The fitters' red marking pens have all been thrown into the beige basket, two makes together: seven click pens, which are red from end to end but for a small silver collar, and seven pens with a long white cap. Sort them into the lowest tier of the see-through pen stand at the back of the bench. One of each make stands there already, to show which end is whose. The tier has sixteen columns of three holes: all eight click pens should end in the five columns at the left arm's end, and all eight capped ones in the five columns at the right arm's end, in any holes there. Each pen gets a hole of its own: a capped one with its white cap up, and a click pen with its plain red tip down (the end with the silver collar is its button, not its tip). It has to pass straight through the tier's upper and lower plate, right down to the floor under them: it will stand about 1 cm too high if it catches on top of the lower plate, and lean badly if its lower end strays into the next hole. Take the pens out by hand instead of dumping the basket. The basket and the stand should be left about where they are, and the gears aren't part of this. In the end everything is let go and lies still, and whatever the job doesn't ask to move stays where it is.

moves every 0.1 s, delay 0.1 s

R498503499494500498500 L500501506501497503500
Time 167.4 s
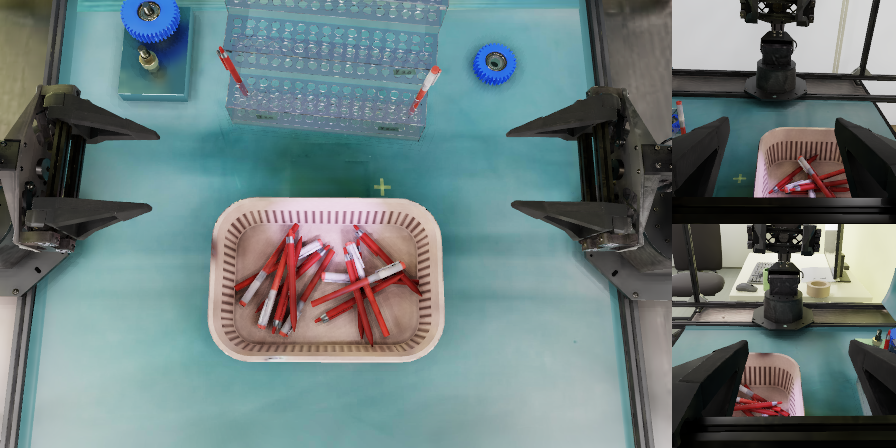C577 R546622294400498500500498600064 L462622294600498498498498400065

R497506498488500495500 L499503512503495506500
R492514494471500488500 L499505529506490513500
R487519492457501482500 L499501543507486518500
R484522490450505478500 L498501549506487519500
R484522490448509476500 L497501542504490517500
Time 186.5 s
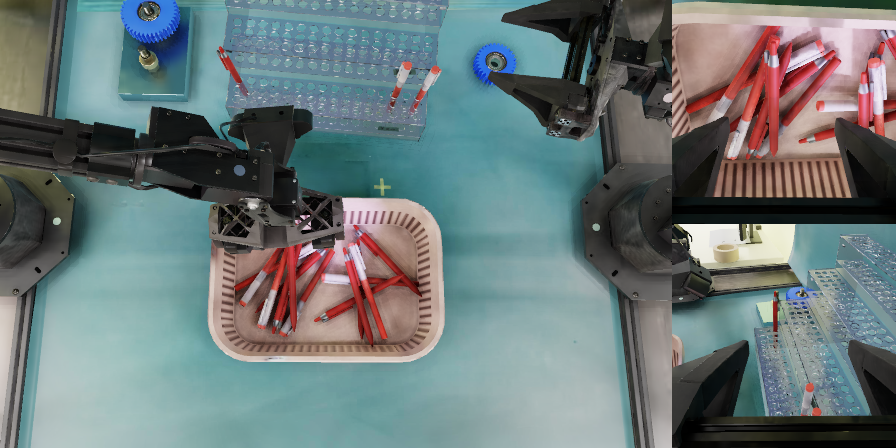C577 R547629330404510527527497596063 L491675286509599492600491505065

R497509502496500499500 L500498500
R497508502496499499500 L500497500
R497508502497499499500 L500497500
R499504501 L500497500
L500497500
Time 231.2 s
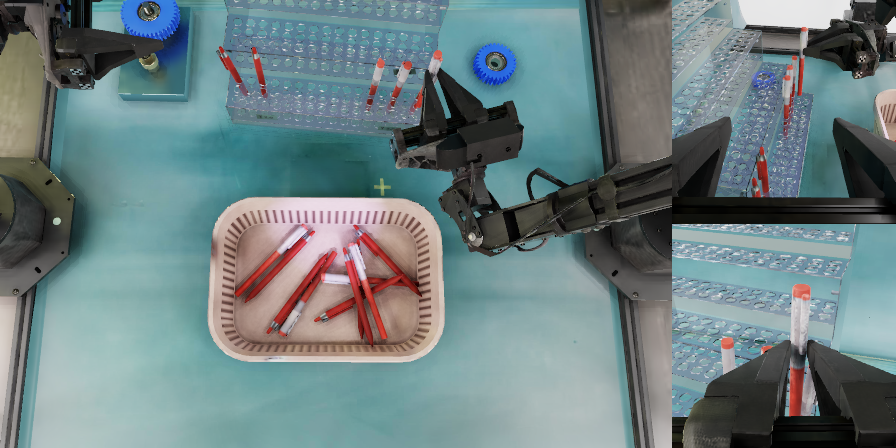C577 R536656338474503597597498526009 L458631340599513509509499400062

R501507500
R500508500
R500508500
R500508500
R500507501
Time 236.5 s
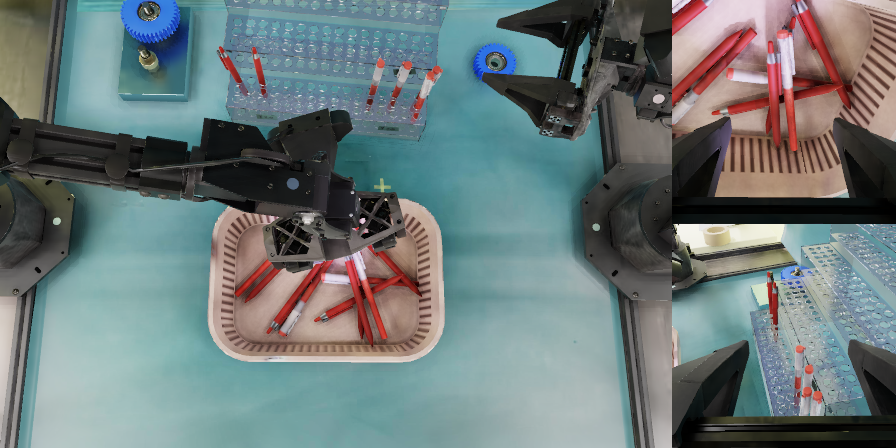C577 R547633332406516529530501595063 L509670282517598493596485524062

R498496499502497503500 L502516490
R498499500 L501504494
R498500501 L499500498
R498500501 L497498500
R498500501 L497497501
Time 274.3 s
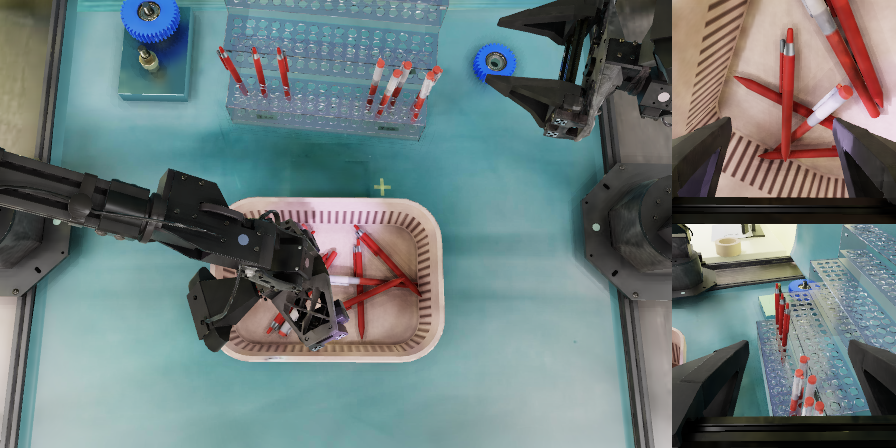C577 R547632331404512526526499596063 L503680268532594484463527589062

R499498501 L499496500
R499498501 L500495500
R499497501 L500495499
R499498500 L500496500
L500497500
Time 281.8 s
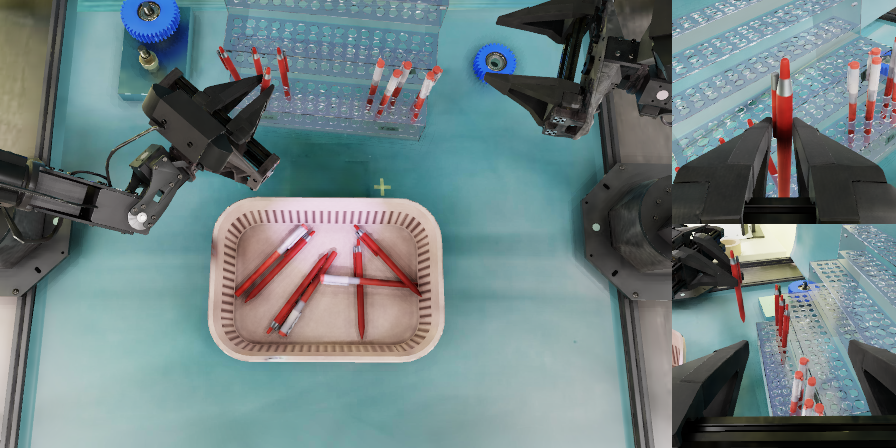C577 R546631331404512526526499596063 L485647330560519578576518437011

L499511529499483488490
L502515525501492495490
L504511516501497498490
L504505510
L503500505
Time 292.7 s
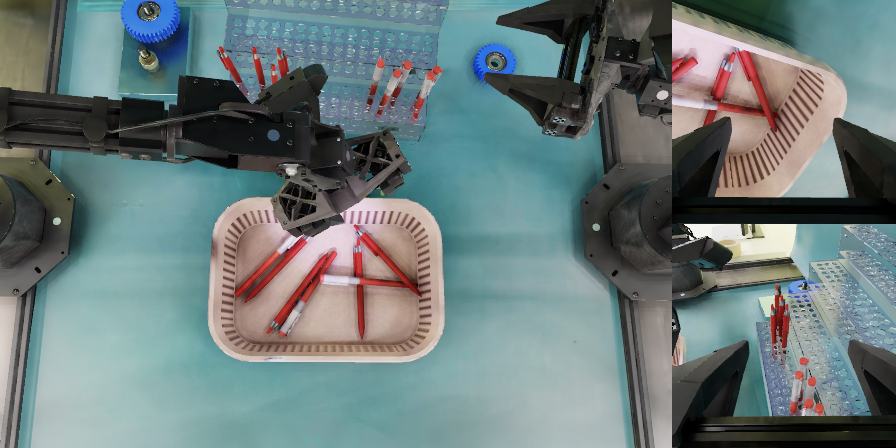C577 R546631331404512526526499596063 L514664297535593500584468543062

L516512479516475515500
L509522480514481510500
L503532481510488506500
L499529487506494503500
L498522491503498501500
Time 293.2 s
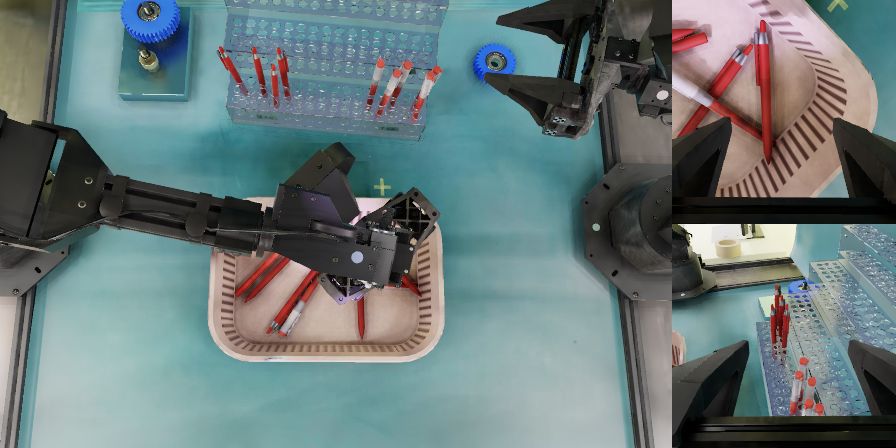C577 R546631331404512526526499596063 L520673287512596525573474564062

L498512497
L496508499
L495505501
L495504500
L496502500
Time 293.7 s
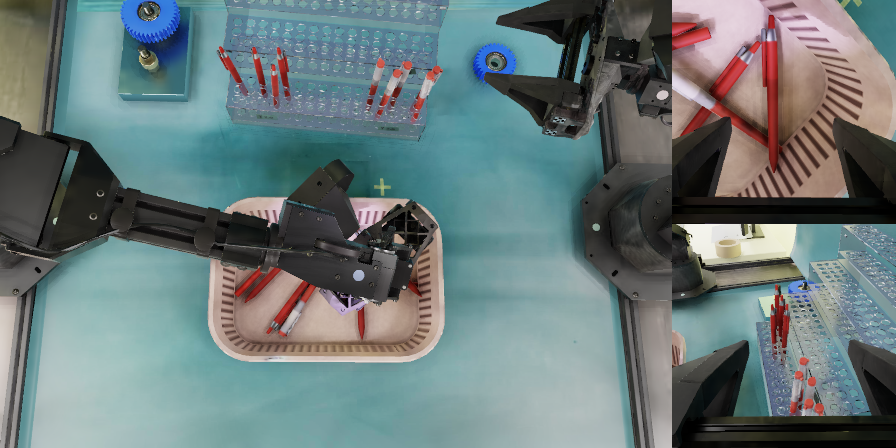C577 R546631331404512526526499596063 L520678285512595527571473565062

L498501499
hold
hold
hold
L499502503498500499462
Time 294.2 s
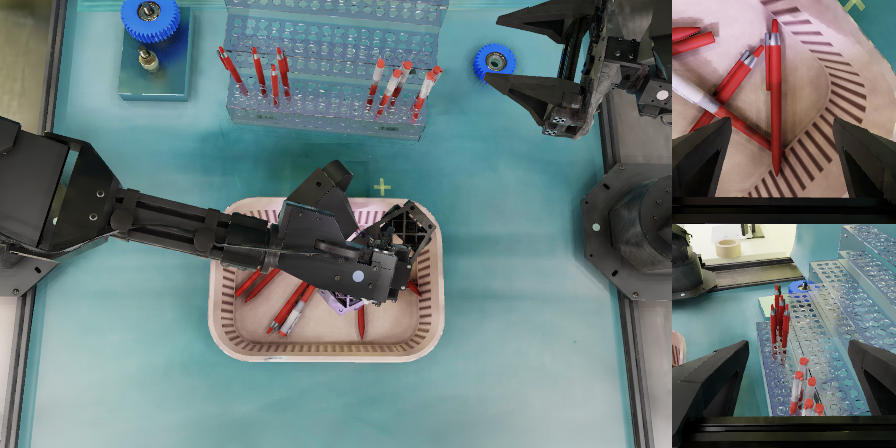C577 R546631331404512526526499596063 L520679285511595528571473565062

L499503506497500498462
L501509506493502494474
L503512507489504491493
L505515509487503488500
L505516509487502487500
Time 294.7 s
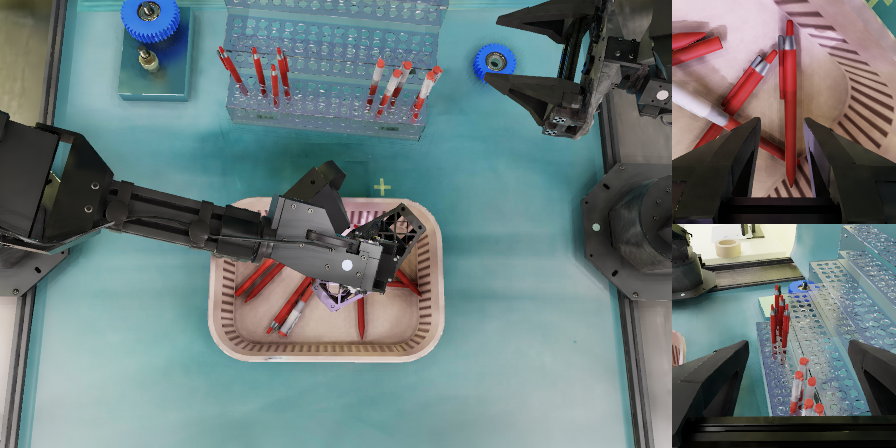C577 R546631331404512526526499596063 L519685284514597521573475564025

L504519508490501491500
L505521506493500494500
L508515505496500496500
L511513504498500497500
L509510504
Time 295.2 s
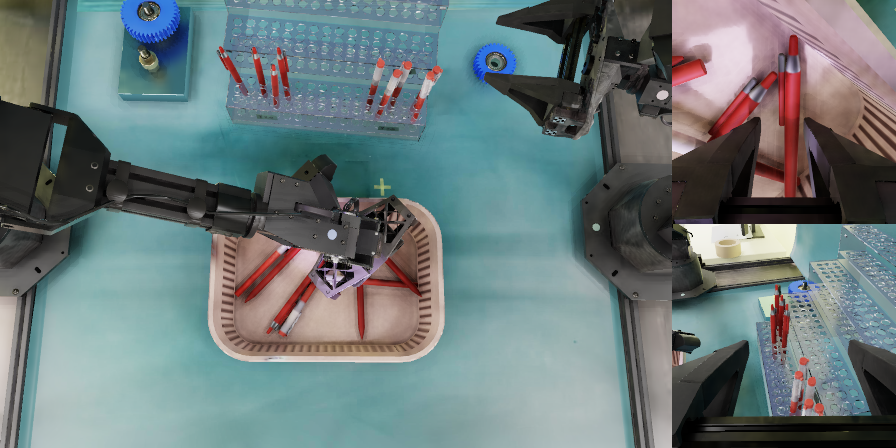C577 R546631331404512526526499596063 L520695286525596508572476565025

L508505504
L505503503
L502502500
L502502501
L502502501
L502502501
L502502501
L502503502
L502502502
L502502501
L502502501
L502502501500500499475
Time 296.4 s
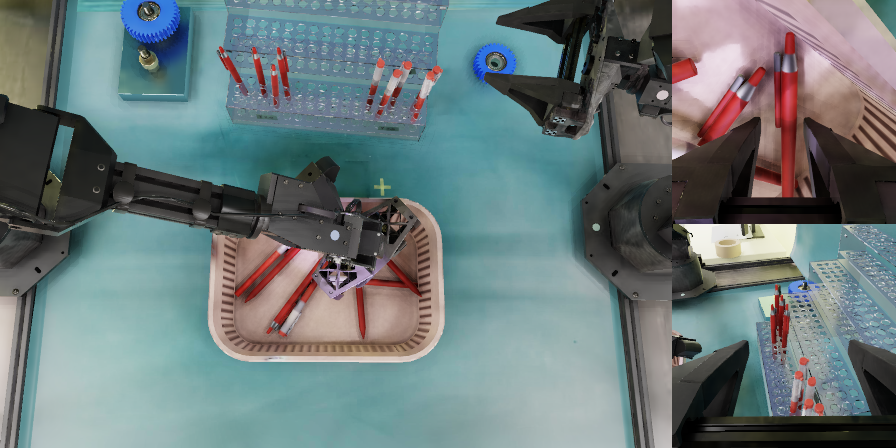C577 R546631331404512526526499596063 L522696286527596508572475565025

L503502501500500499475
L502501502499500499487
L501501501499500500489
L501501501500500500489
L501501501500500500489
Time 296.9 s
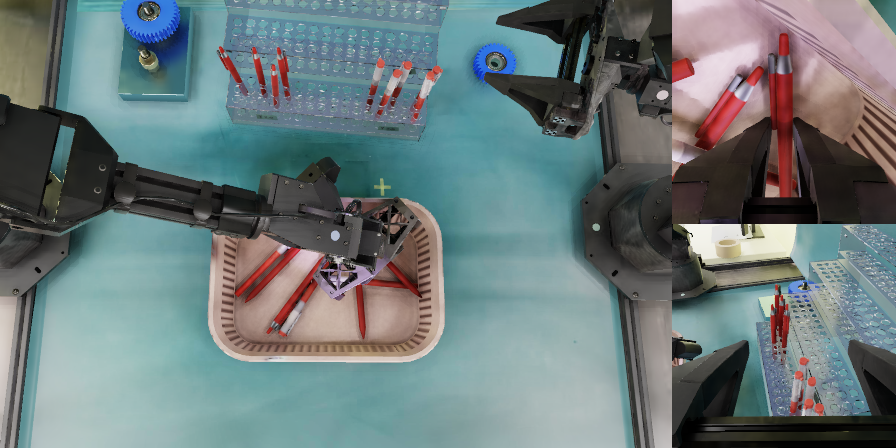C577 R546631331404512526526499596063 L522696286527596507572474565011

L499497502
L499492501
L498474501
L497458500
L498431502503501498490
L499413504505502496490
L489409516517507494490
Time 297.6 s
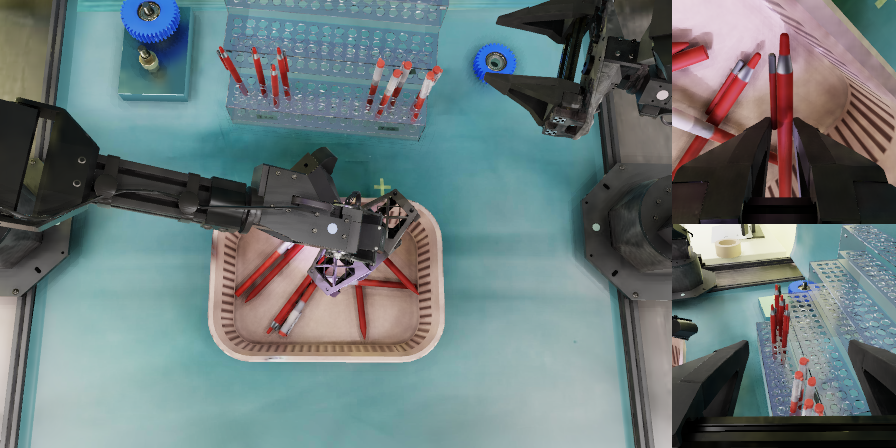C577 R546631331404512526526499596063 L520685287524597509572476565011

L477413526528512494490
L468421533538515495490
L461428537543515496490
L456442544550516501490
L453452548555516505490
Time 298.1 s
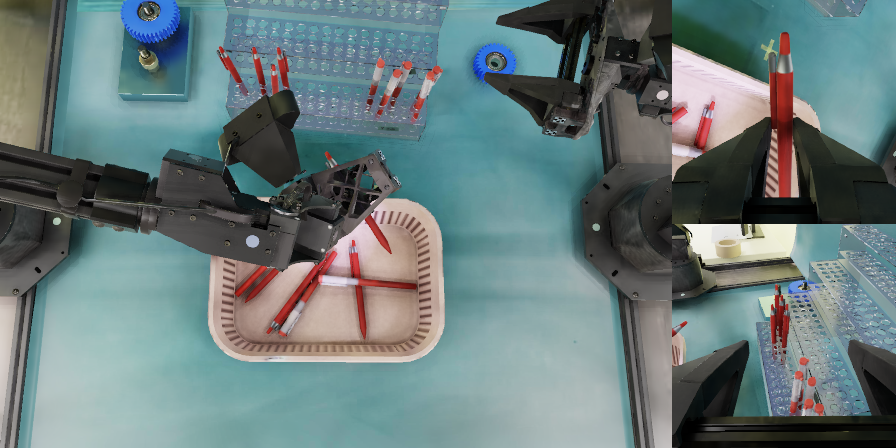C577 R546631331404512526526499596063 L510656298532585542578451539011

L451464551558515510490
L452470551559515512490
L454486553557514518490
L457500554555513523490
L465514552545510523490
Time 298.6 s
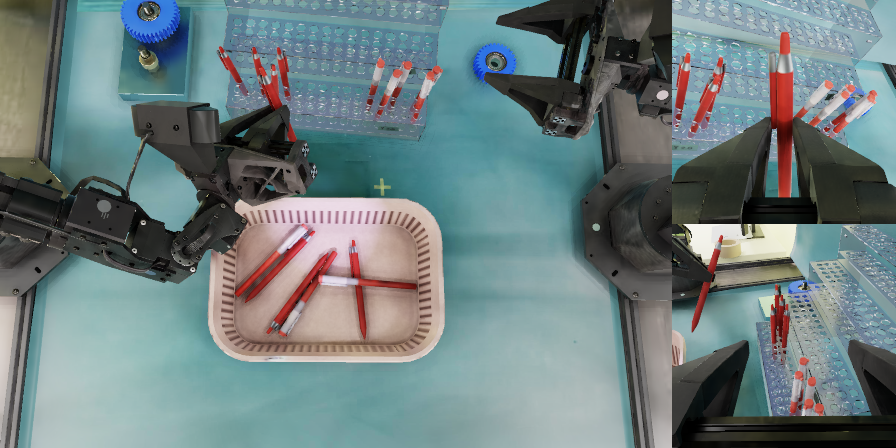C577 R546631331404512526526499596063 L488644322539530587590465472011

L472521552537507521490
L487526538522504514490
L498525526511502507490
L503518513504502502490
L502511508
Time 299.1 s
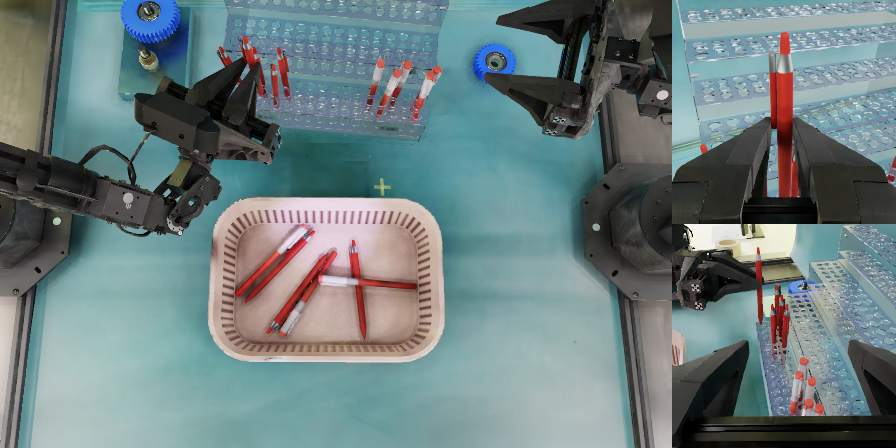C577 R546631331404512526526499596063 L480652339542504591591498458011

L500506504
L499503502
L498502501
L498502501
L498501501
L498502502
L498500502
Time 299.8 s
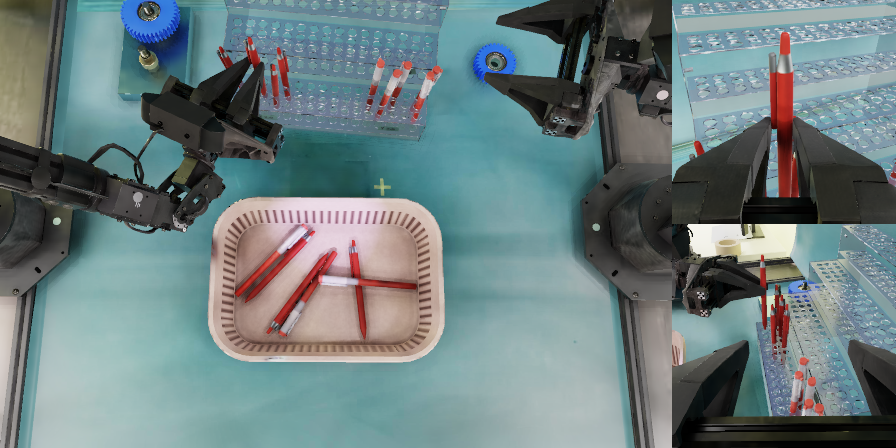C577 R546631331404512526526499596063 L481655340543503590590499457012

hold
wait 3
L500501502
L500502504
L498504506
L498505507
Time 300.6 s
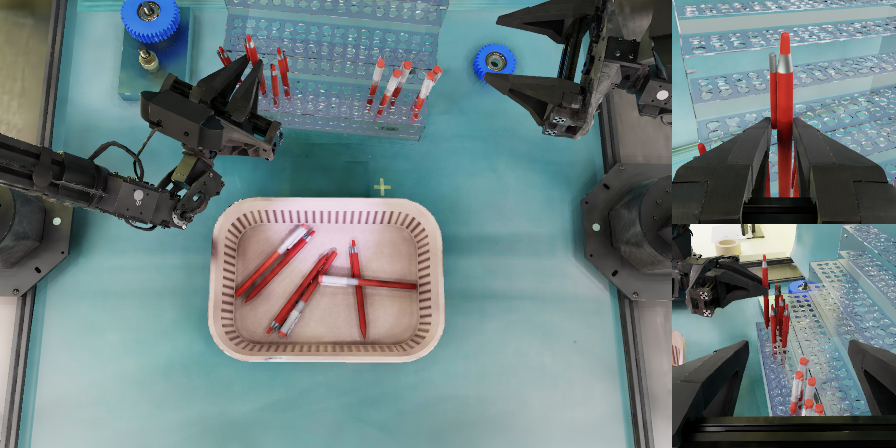C577 R546631331404512526526499596063 L480655341543502590590500457012

L499504504
L499505503
L500507503500500501490
L499506503
L499505503
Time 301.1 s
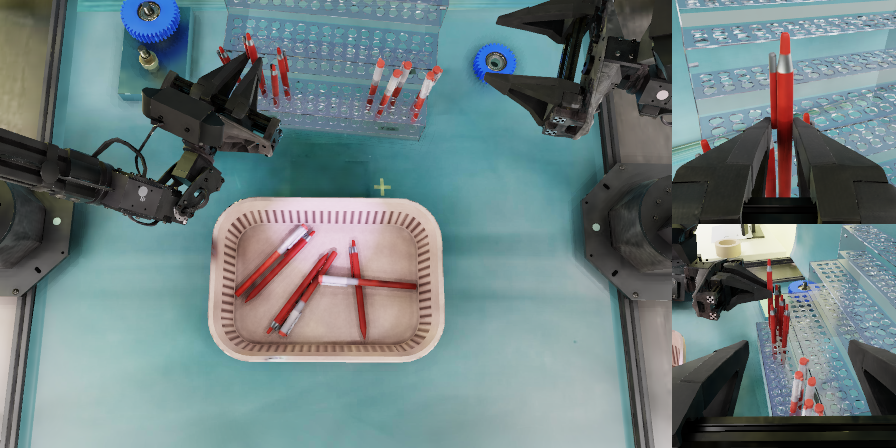C577 R546631331404512526526499596063 L480658344543502590591500457012

L499506502
L499505502
L500502501
hold
hold
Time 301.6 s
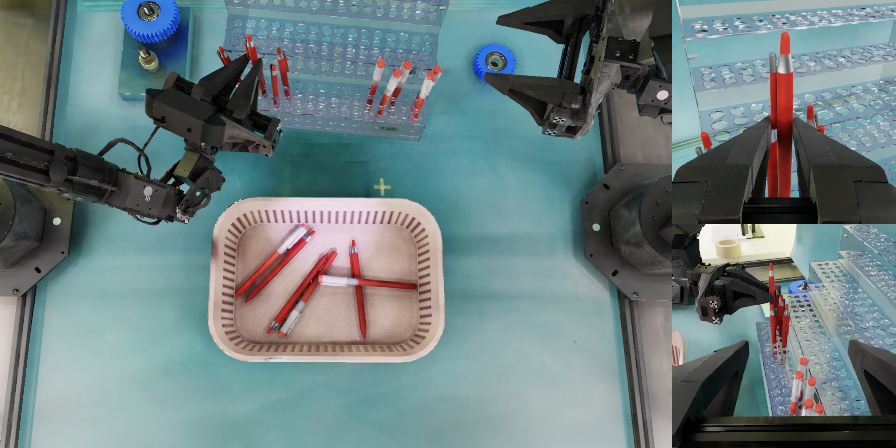C577 R546631331404512526526499596063 L480659344542502590591501458012

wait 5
L500503500
L500507500
L500508500501500501490
L500506500
L500506500
L500506500
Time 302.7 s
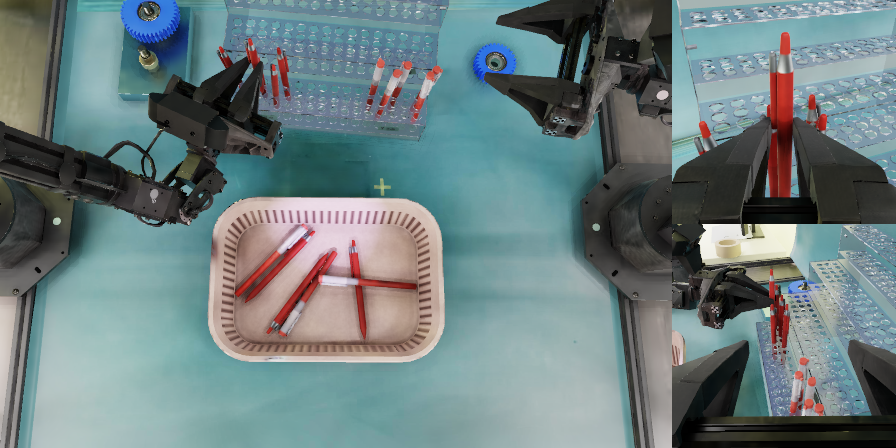C577 R546631331404512526526499596063 L479662344542502591591502458012

L500507499
L499507500
L500509500
L500507500
L501506500
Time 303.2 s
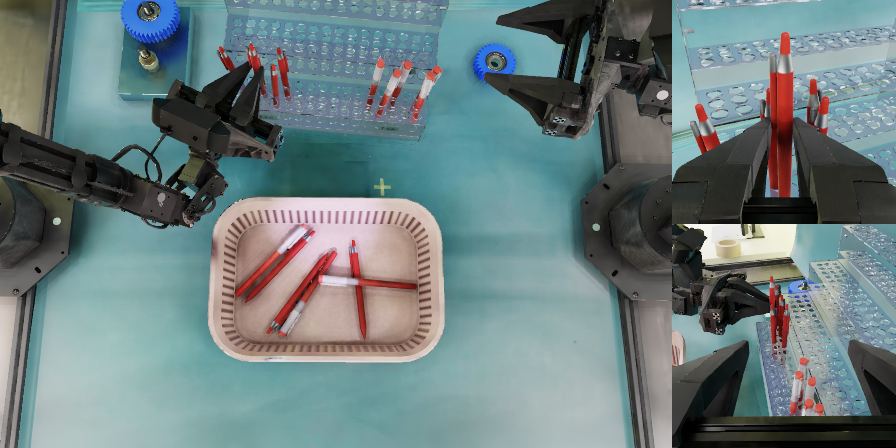C577 R546631331404512526526499596063 L479665344542502591591502458012

L501507500
L501505500500500499490
L502505500
L504505500500500498490
L504504500
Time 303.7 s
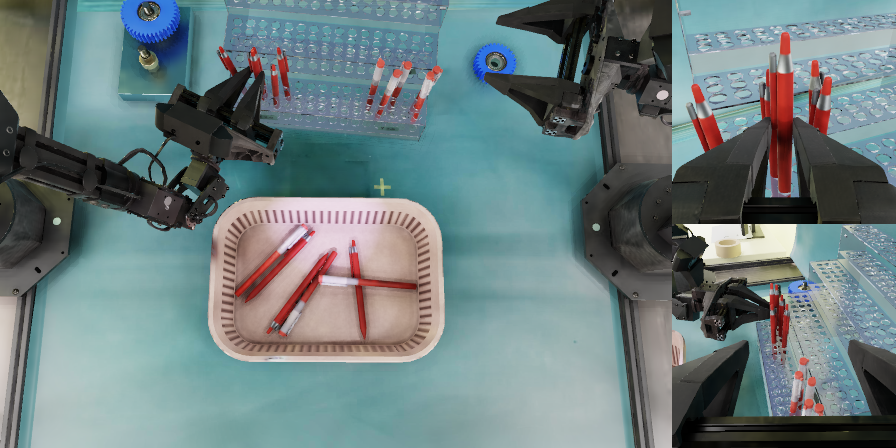C577 R546631331404512526526499596063 L479668344542502591591502458012

L504503500
L504504500
L503504500
L503504501499500498490
L503505502497500498490
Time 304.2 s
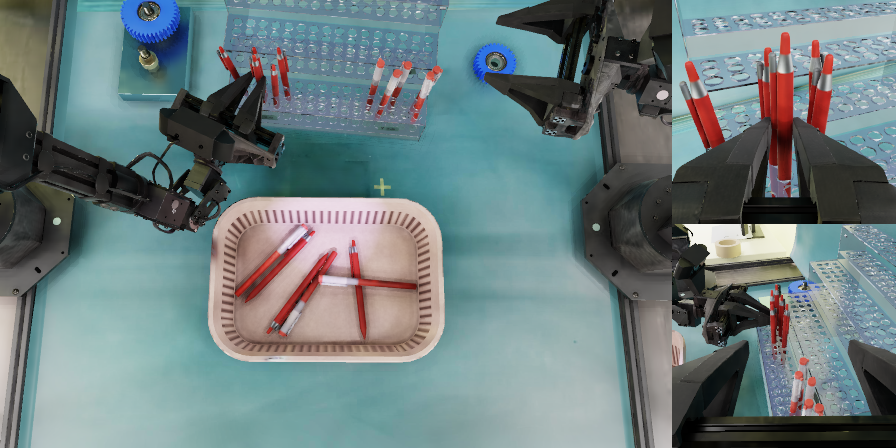C577 R546631331404512526526499596063 L479672344542502591591502458012

L503505502497500498490
L502503501
L500502500499500500490
hold
hold
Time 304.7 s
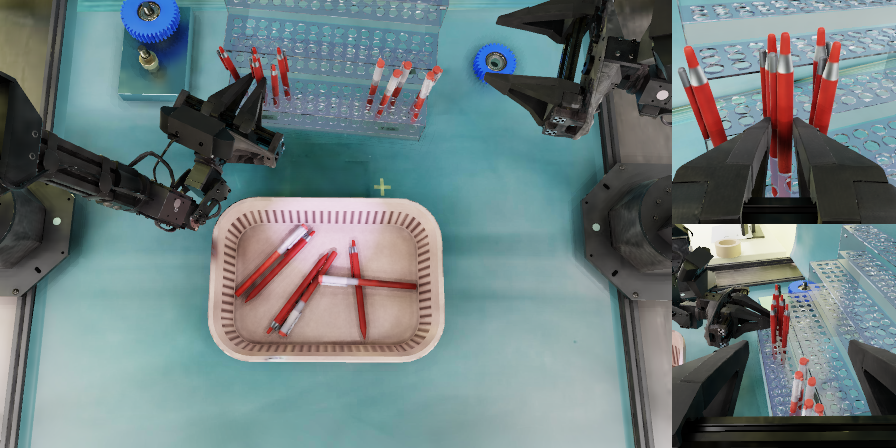C577 R546631331404512526526499596063 L479674345542504591591500458012

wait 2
R498502498500500499500 L500499500500500500514
R495504495500500497500 L500498500
R488509485499499494500 L499496497498500500500
R482512478499499491500 L497495494497500501492
R478515473499498487500 L494489484493500504491
R476517472498498485500 L490485476489501506494
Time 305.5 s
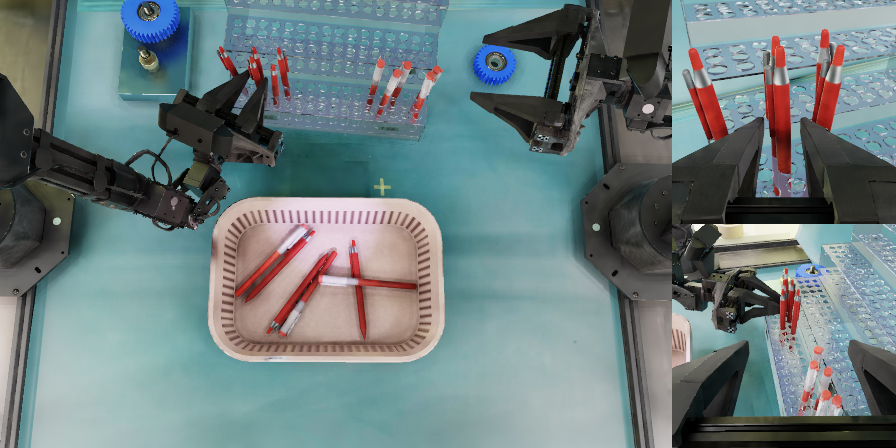C577 R542635326406521525526498597063 L478673345541508591591500459019

R475517471499499481500 L490482477484505505500
R474519469499499478500 L490482484481508505500
R472520465499499474500 L489482493480510505540
R471522463499500470500 L488482498480512504540
R471523462497502467500 L488481501481515502535
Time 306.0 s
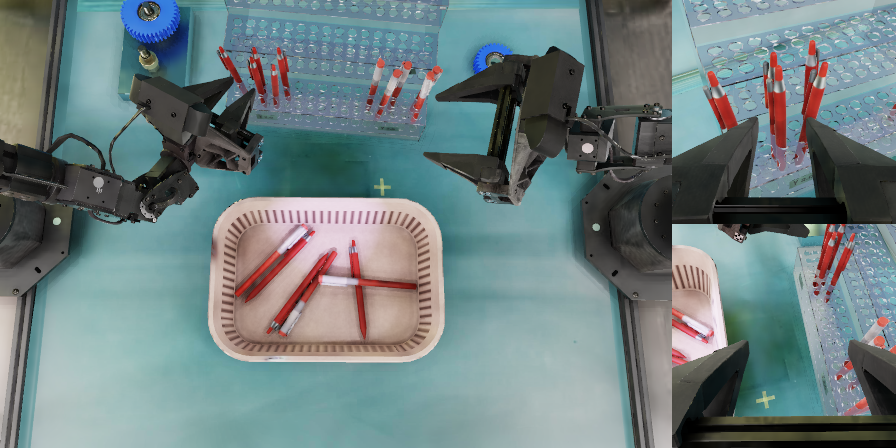C577 R531645312417551523522490597063 L475665338548533581587497450038

R471522461498502465500 L488480501483518501516
R472520463497502465500 L489479501487520499506
R473518464496502466500 L490478500490521498500
R475516466494502468500 L490478500494521497500
R476514467493501470500 L490477500497521496500
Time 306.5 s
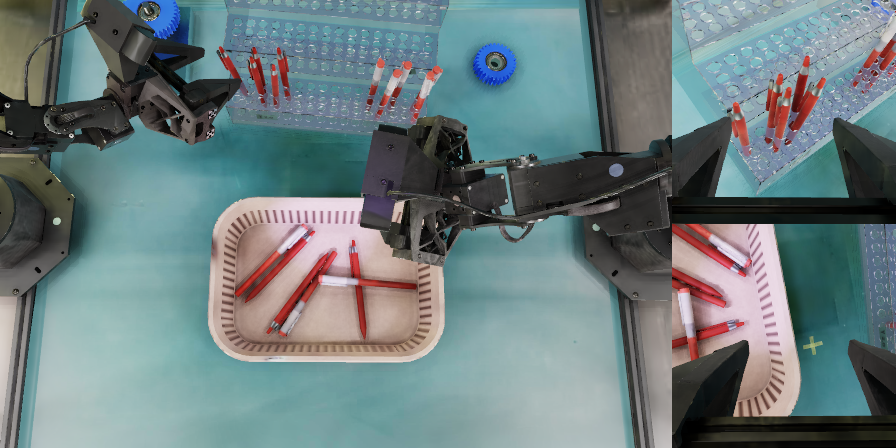C577 R518657296457588522517484597063 L469654339567547557570485430062

R478512469492500472500 L490478499500521495500
R478510470491499473500 L490478499502521494500
R479509470490498476500 L490478499505520493500
R480508471489497478500 L491477499507519491500
R487517474490497485500 L491476500508519490500
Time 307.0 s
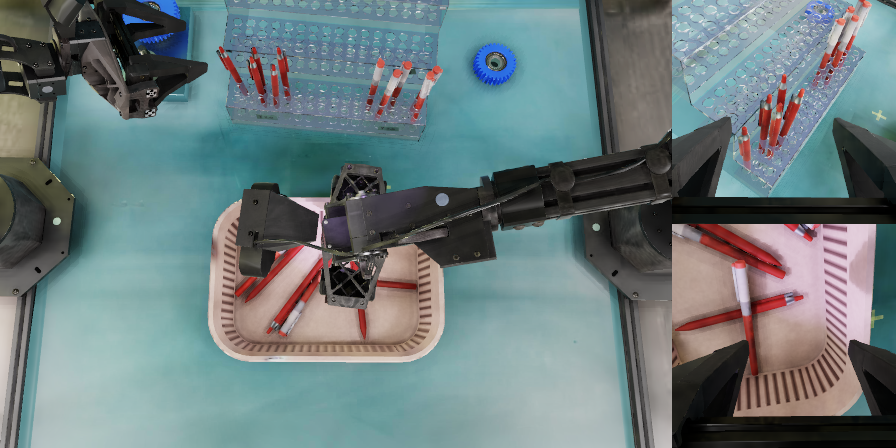C577 R509667283500600510510490599063 L464644339585539535543485411062

R494525477493497491500 L491476500509519489500
R498521484496498497500 L491475501510518487500
R500513487 L492474501511518485500
R500502493 L495480500508514487500
R501496497 L497484502505509490500
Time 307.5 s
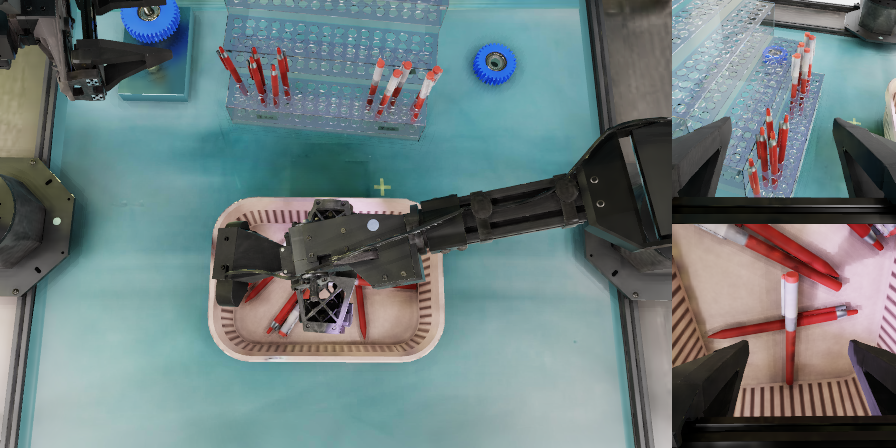C577 R506679276513599502507497600063 L459634339597520515516498401062

R501492499 L500489502502505493500
R501492500 L502492503500502496500
R501492500 L503494504
R501492500 L503494504
R501492499 L503494504
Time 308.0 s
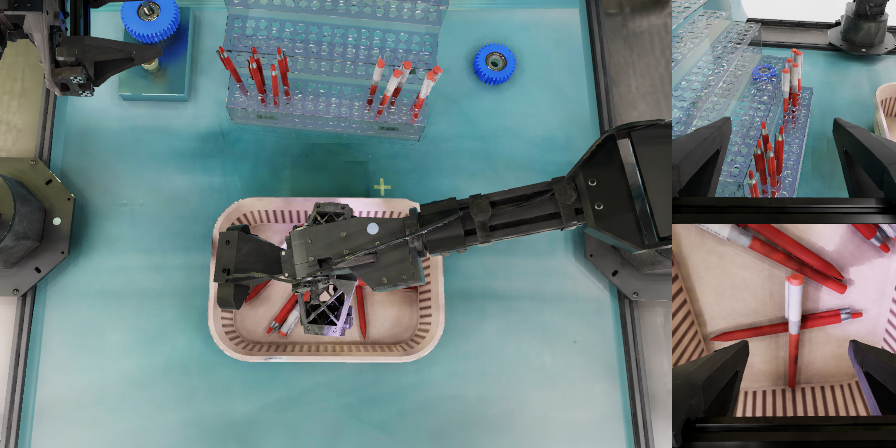C577 R507680275513599502507497600063 L458632339598515510510500401062

R500491500 L503494504
R500492500 L502495503
R499494500 L501497501
R499496500
R499498500
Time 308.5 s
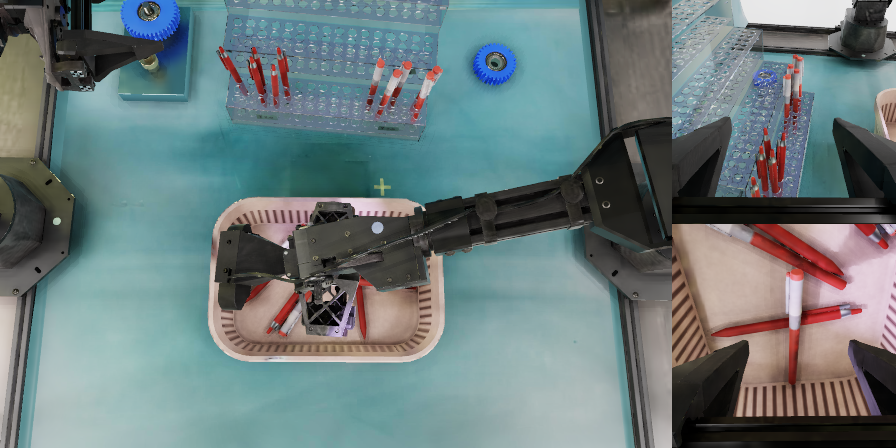C577 R507678275512599502507497600063 L458631340599513510510499401062

R499498500
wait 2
R502506500501500499462
R504514500501500498462
R508527500501501497475
R512538500501501496493
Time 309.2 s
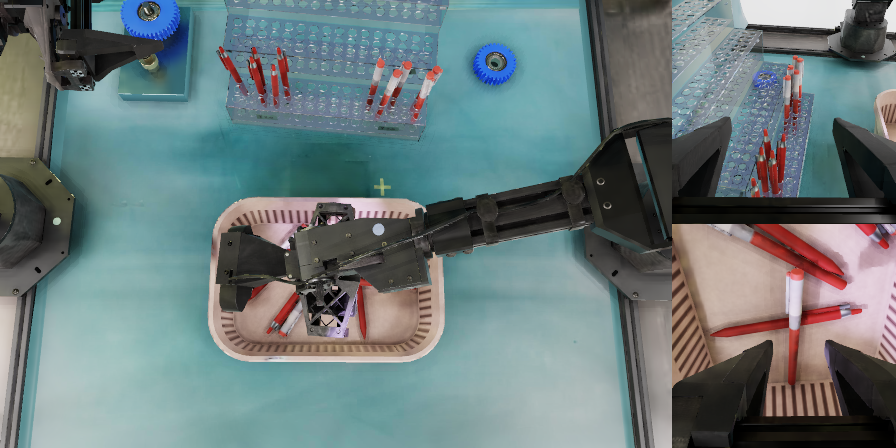C577 R507679275512599502506497600030 L458631340599513510510499401062

R513541501501502496500
R513541501501501496500
R511537501500501496500
R509533501500501497500
R507527502500501497500
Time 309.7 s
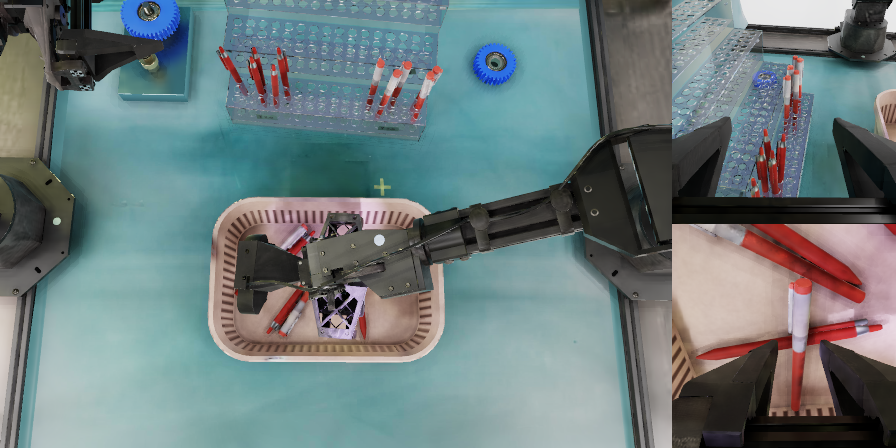C577 R511691275513599503507496600026 L458631340599513510510499401062

R506522502500501497500
R504513501500501498500
R502505501
R502505502
R502505502
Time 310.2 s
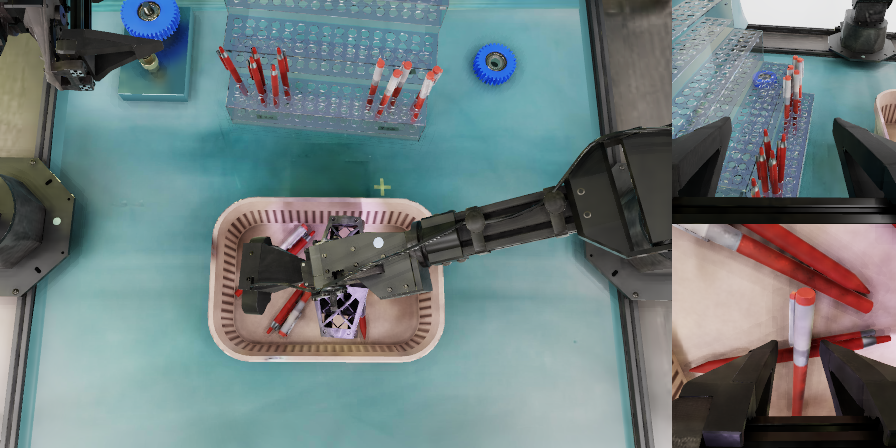C577 R511694275513599503507496600026 L458631340599513510510499401062

R501505501
R501505501
R500505501
R501505501
R500505501
R500504501
R500502501
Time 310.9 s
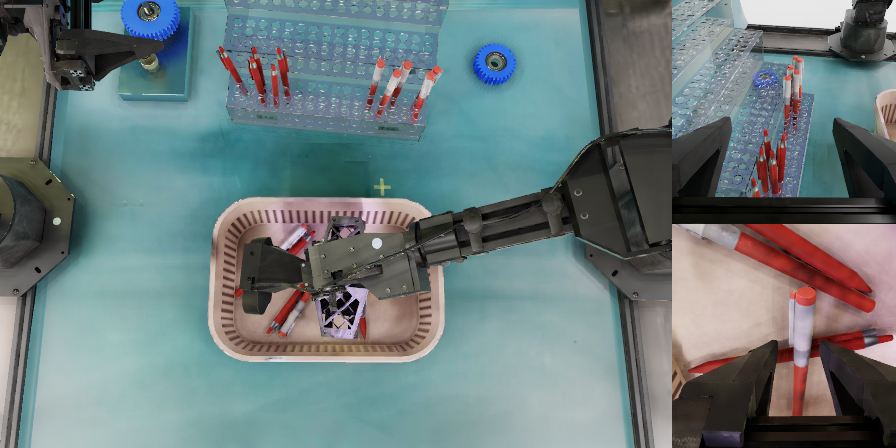C577 R512695275515599503507496600026 L458631340599513510510499401062

hold
hold
hold
R500500501500500501474
R500501501500500501474
R500500501500500501487
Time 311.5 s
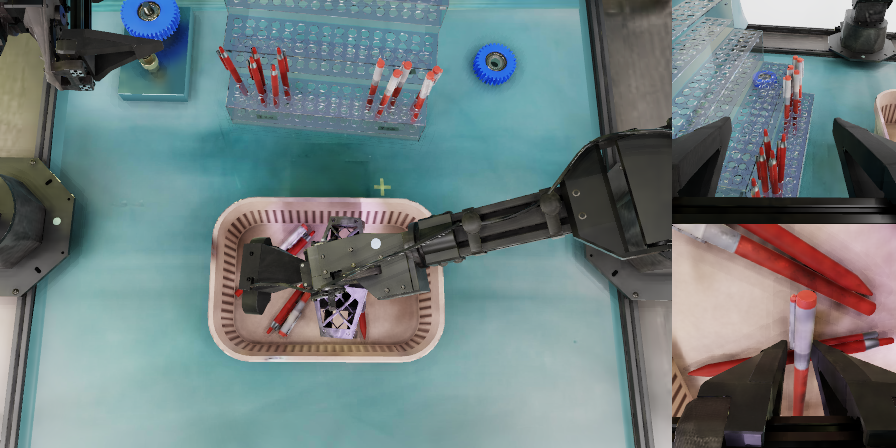C577 R511695275514599503507496600012 L458631340599513510510499401062

R501500500500500500490
R501500500500500500490
R502501501500500500490
R501497501
R501493500
R500478500
R499464499
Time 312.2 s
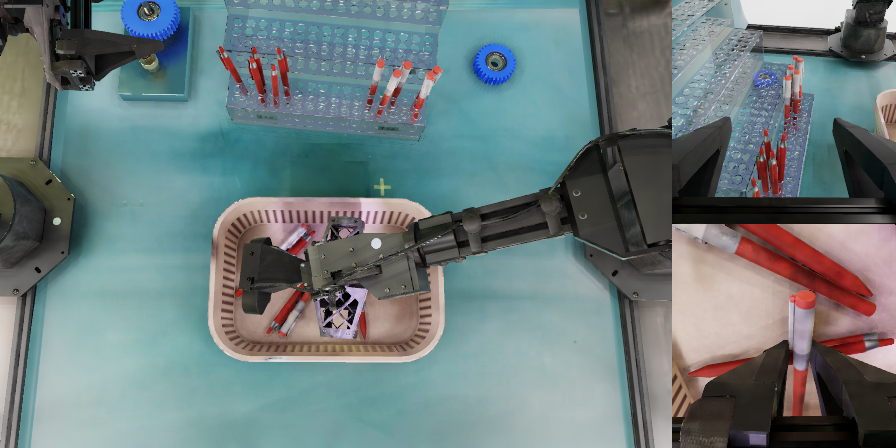C577 R511695275514599502507496600011 L458631340599513510510499401062

R496441501501501502490
R495426503503502504490
R498426517514512510490
R501430530524522516490
R503439541532529523490
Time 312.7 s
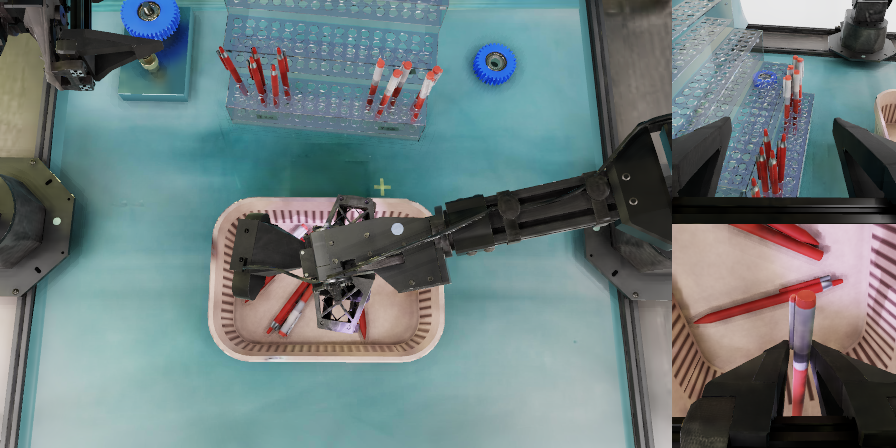C577 R512673279511599511520487597011 L458631340599513510510499401062

R507445545535531527490
R507455549537530530490
R507460552538529533490
R507466555537526536490
R508467556537523538490
